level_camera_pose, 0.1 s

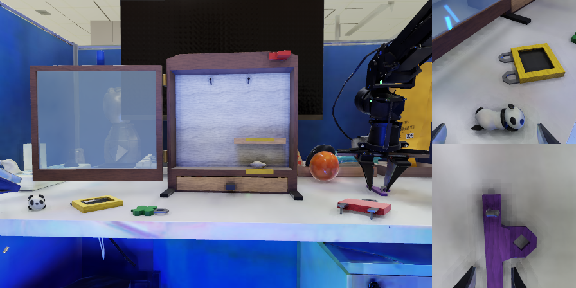R 346 112 588, 5 97 23, 98 0 -22, 25. L -337 78 455, 76 36 54, 57 3 -82, 66. Camera 124, 0 3 100, 100 0 0
R586528397505597523598500478025 L416520364576536554557503418066

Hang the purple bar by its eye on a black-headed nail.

R586528397505597523598500478024 L417520363577536553556501417067
